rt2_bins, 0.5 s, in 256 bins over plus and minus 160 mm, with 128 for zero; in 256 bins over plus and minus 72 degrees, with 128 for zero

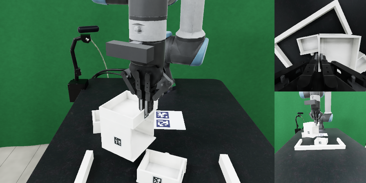R 521 -54 192, 0 0 -100, -52 -85 0, 5. Camera 988 -61 444, -91 -2 -42, -3 100 0

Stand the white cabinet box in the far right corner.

0 159 98 113 128 128 170 255
